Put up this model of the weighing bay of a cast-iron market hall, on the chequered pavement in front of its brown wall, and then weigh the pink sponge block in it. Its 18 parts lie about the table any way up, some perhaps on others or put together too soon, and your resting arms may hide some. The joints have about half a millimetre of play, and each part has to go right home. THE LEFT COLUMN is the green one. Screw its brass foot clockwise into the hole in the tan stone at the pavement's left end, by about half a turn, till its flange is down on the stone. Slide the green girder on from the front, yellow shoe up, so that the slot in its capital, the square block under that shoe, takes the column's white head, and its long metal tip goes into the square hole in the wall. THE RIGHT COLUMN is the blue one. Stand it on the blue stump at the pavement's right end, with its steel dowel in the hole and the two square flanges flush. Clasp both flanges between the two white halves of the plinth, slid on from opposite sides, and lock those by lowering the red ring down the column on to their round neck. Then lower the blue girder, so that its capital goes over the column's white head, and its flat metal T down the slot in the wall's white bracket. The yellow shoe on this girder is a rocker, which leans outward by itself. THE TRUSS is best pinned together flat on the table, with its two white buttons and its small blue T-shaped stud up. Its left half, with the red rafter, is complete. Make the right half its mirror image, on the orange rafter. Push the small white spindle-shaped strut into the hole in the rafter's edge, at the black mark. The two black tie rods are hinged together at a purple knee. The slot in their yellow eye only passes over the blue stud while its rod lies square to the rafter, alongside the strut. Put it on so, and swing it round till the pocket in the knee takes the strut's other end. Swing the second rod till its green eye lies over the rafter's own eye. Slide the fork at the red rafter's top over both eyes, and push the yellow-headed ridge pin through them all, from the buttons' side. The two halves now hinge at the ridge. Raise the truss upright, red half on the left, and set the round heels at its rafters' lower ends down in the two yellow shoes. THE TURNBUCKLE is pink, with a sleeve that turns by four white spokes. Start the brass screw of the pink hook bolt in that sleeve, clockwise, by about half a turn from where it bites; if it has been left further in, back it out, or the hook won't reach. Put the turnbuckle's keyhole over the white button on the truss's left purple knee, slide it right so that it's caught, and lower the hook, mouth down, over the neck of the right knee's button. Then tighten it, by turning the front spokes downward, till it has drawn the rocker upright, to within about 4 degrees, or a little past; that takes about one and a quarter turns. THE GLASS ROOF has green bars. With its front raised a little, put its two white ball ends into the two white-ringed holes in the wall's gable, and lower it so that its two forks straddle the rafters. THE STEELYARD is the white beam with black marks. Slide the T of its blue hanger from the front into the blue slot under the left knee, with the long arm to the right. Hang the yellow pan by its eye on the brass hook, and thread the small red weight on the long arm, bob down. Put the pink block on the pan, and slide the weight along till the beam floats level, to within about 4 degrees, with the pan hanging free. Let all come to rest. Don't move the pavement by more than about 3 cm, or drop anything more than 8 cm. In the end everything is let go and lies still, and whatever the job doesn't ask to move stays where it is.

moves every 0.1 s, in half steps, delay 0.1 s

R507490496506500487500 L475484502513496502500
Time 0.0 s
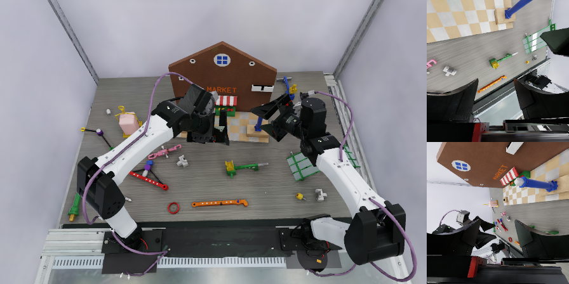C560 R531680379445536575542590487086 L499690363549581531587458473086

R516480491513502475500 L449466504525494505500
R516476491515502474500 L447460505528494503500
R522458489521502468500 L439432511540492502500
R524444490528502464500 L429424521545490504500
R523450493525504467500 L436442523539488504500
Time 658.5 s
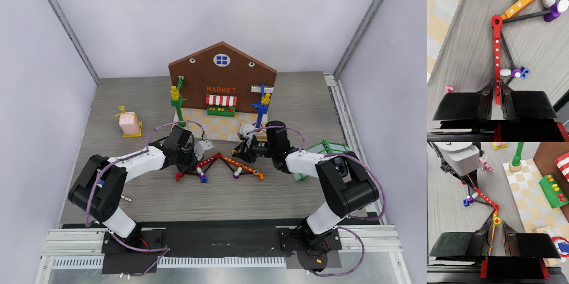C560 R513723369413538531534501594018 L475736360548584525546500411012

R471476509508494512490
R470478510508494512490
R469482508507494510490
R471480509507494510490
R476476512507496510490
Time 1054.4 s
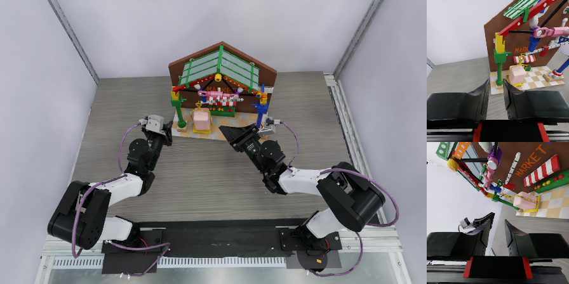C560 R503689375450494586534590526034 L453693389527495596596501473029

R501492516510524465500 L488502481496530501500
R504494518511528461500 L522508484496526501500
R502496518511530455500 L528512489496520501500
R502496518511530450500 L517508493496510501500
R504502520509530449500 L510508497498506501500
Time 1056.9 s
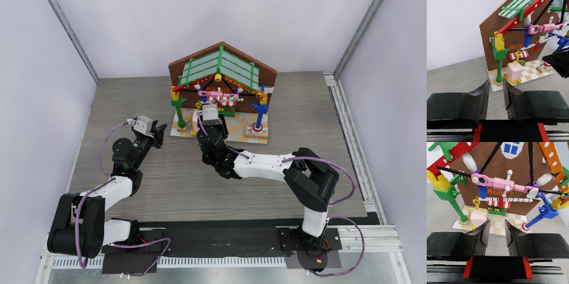C560 R498691389504509600599485497034 L450692386541496591591501459029

R514504518498506492500
R511506520498506494500
R507506523499504496500
R505506523499504496500
R504504518
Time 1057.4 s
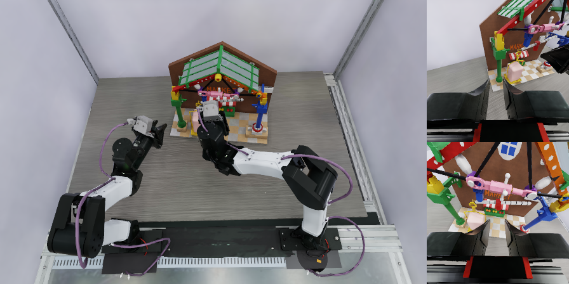C560 R499692392507509599598483495034 L450692386541496591591501459029

R502500512
R499498509
R500500506
R500498506
R500500506
R500500506
R500500506
R500500506
R500500506
R500500506
R499500504
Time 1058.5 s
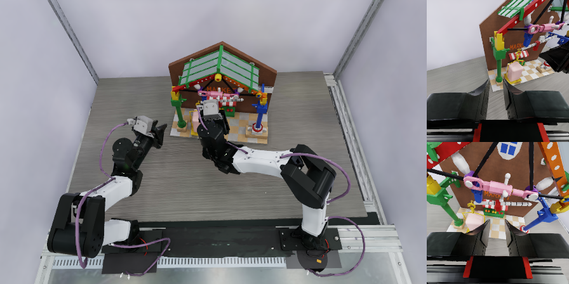C560 R500692393508509599598482494034 L450692386541496591591501459029

hold
hold
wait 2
R502504508
R505504515499502498500
R505504523
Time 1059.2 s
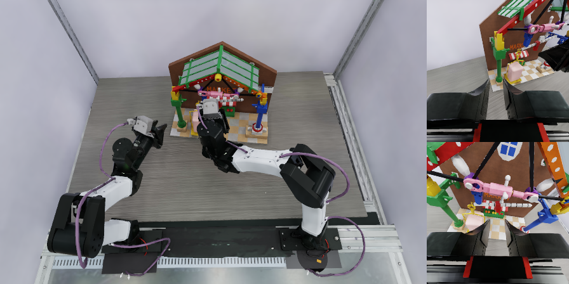C560 R500692394508508599598482494034 L450692386541496591591501459029

R507506527499504498500
R504504526
R503504522499504498500
R502502514
R502502512
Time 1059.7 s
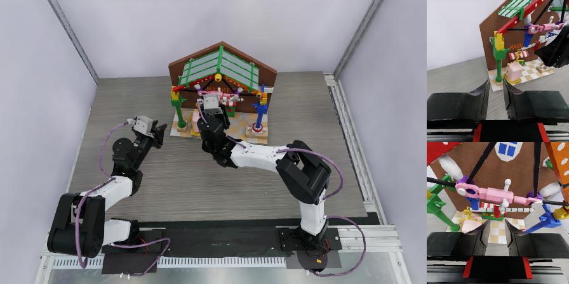C560 R501692399511508599598482491034 L450692386541496591591501459029

R504502511
R502502514
R502504514
R502504512
R502504512
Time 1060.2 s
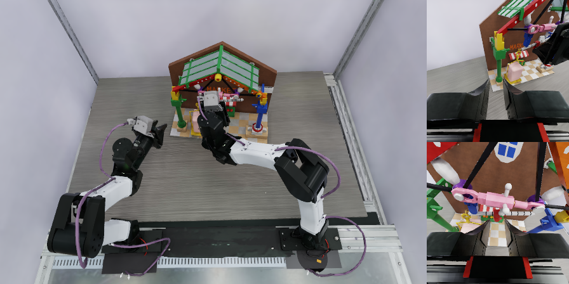C560 R501692402511508599598482490034 L450692386541496591591501459029

R501504508
R499502504
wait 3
R501504502
R501504504496500501500
R501504504
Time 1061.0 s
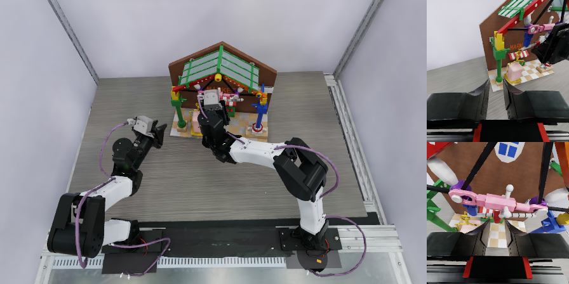C560 R501693403511509599598481491034 L450692386541496591591501459029

R501502504
R503504501
R500504500
hold
hold
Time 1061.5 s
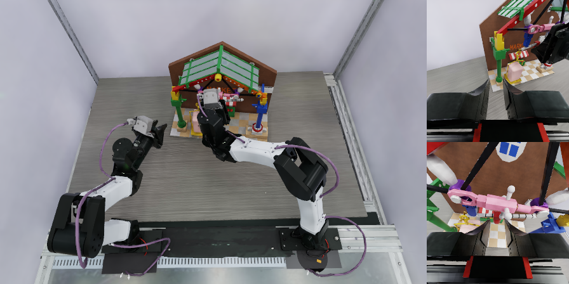C560 R501693404511510599597480491034 L450692386541496591591501459029

hold
hold
hold
hold
R502500499501500502495
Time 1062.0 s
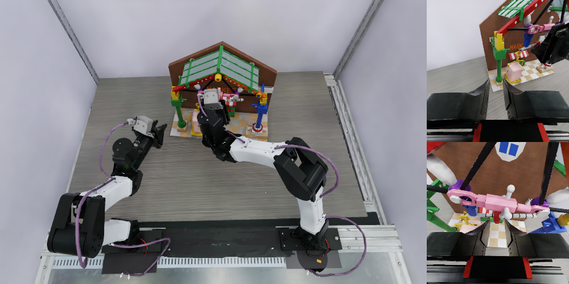C560 R501693404511510599598481491034 L450692386541496591591501459029

R502500499501500502495
R502500499500500500490
R502500499500500500490
R502500499502500499490
R502500499502500499490
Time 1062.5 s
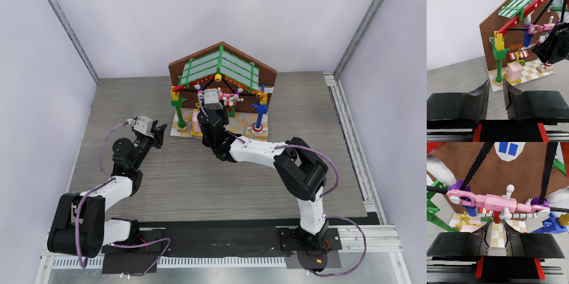C560 R501693404511510599598482491021 L450692386541496591591501459029

R502500499500500500490
R502500499502500499492
R502500499502500499495
R502500499502500499495
R502500499502500499505
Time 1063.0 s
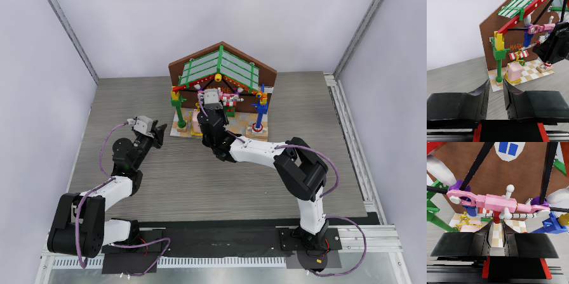C560 R501693404511510599598482491017 L450692386541496591591501459029

hold
hold
hold
R502504499
R502504499
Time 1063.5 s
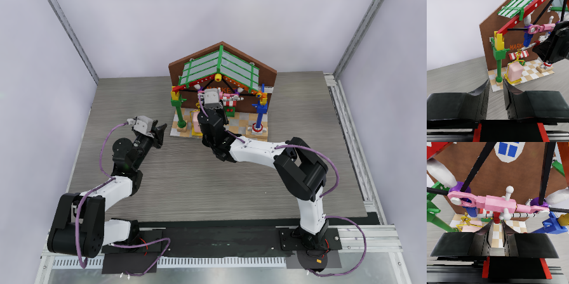C560 R501693404511510599598483491017 L450692386541496591591501459029

R502504499
R502504499
R502504499
R502504499
R502504499
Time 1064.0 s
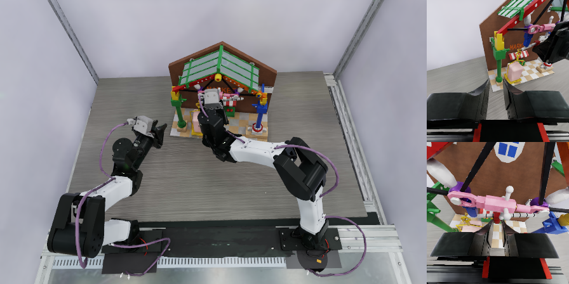C560 R501693404511509599598483491017 L450692386541496591591501459029

R502504499
R502504499
R502504499
hold
hold
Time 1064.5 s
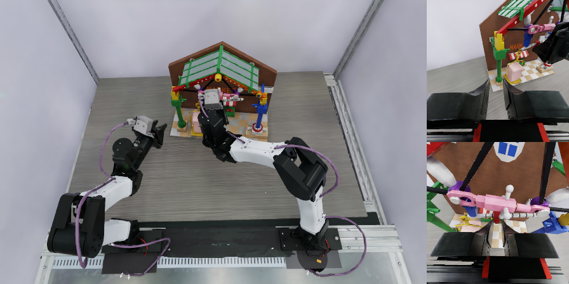C560 R501693404511509599598483491017 L450692386541496591591501459029

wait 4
R504502499498498501500
R506502498499498504500
R510502497500496506500
R510496497501496508500
R515496495499498509500
R517496494498498507500
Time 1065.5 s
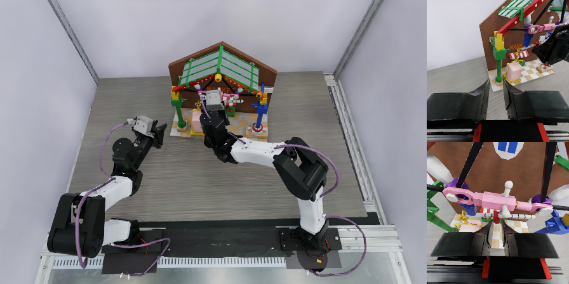C560 R501694404509509599599485492017 L450692386541496591591501459029

R521496493498500507500
R523496495498502507500
R527496493498502507500
R532496494498504507500
R536496495497506505500
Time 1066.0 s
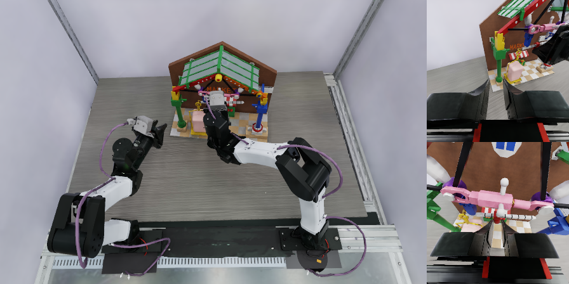C560 R502695404505509599599490496017 L450692386541496591591501459029

R539496496499508504500
R544496499499510503500
R549496497499510503500
R552496498498512501500
R556496499498514501500
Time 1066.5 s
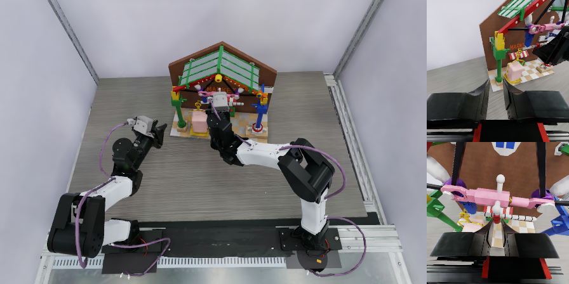C560 R501695403500509600600495500017 L450692386541496591591501459029

R561496499498518501500
R563496501497518499500
R567496499497520499500
R570496501497522497500
R574496501497524497500
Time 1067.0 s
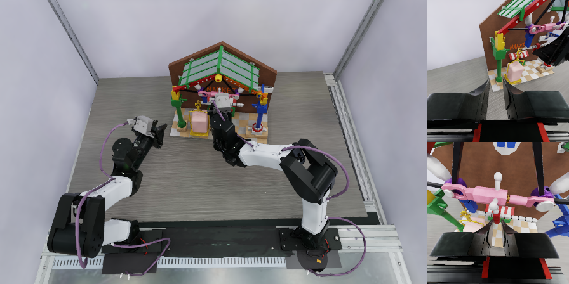C560 R501696403496509600600498504017 L450692386541496591591501459029

R577496503497524497500
R580496501497526497500
R583496503497528497500
R585498504496530495500
R590498505496530495500
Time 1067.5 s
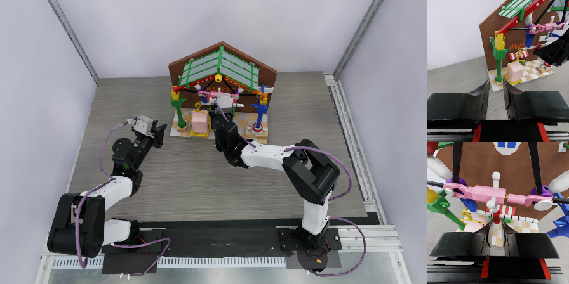C560 R501695402493508599600500507017 L450692386541496591591501459029

R588498505496532495500
R588498505496532495500
R588500505496534493500
R588500505496534493500
R588500505496534493500
R588500505496534493500
R588500505496534493500
R588500505496534493500
R588500505496534493500
R588500505496534493500
R588500505496534493500
R588500505496534493500
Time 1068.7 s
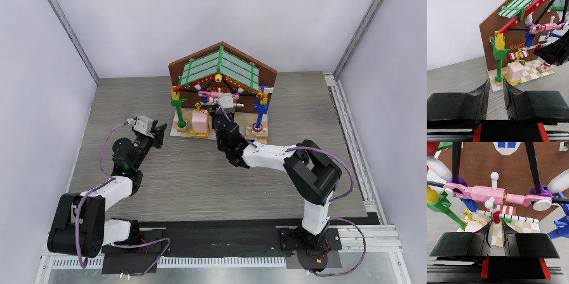C560 R501695402491508599600501509018 L450692386541496591591501459029

R588500505496534493500
R500500500500500500500
hold
R504500501
R507500502
R507500502
R507500502
R508498504
R508498504502506499500
R506498506503508501500
R506498506503510501500
R506498506504512501500
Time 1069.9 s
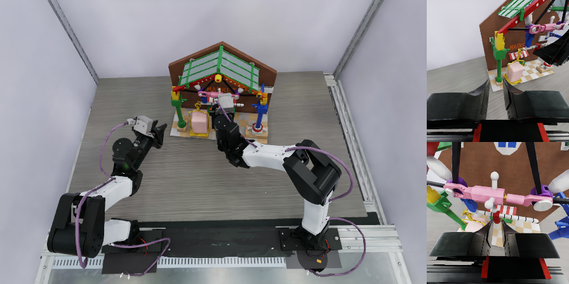C560 R501696402491508599600502509018 L450692386541496591591501459029

R506496506504512501500
R506496506504514501500
R506494506504514499500
R506494506502514499500
R506494506502514499500
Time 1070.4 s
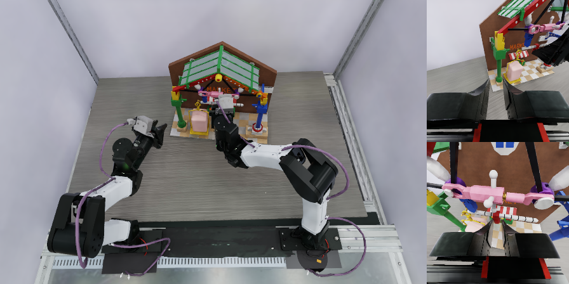C560 R501696403493506600600503507018 L450692386541496591591501459029

R504494505502516499500
R503494503504516499500
R503494503504514499500
R504492501501510497500
R504492501501510497500
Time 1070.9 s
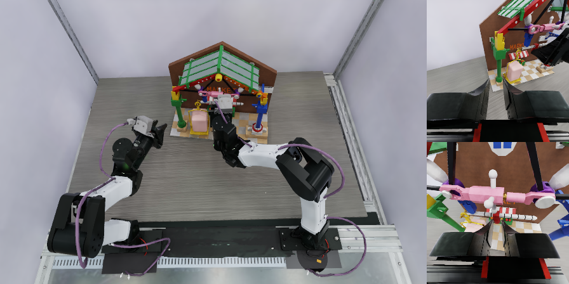C560 R501696404497504600600504503018 L450692386541496591591501459029

R504492501499508498500
R504492501499508498500
R504492501499508498500
R504492499499508498500
R504492501499508498500
R504492501499508498500
R504492501499508498500
R504492501499508498500
R504492499499508498500
R504492499499508498500
R503494501502506499500
